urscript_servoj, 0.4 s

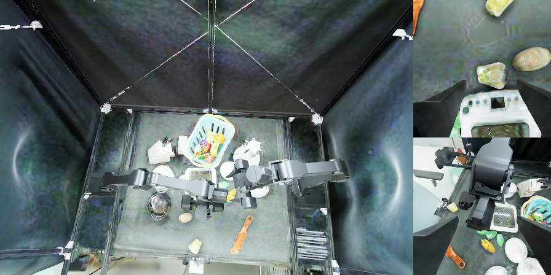R joints 1 74 85 -52 -1 0, -59 -109 308, -13 73 -67, 99 16 -1, 86. L joints 0 136 125 -77 16 85, -113 2 72, -28 1 -96, 5 100 0, 75. Camera -264 -28 1331, 38 2 -93, 3 -100 -1
servoj([0.0088, 1.2951, 1.4812, -0.9150, -0.0115, 0.0053]) # right
rq_move(0) # right
servoj([-0.0024, 2.3778, 2.1858, -1.3473, 0.2795, 1.4784]) # left
rq_move(34) # left

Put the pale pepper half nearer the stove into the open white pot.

servoj([-0.0108, 2.3784, 2.0752, -1.2364, 0.2727, 1.4770]) # left
rq_move(32) # left
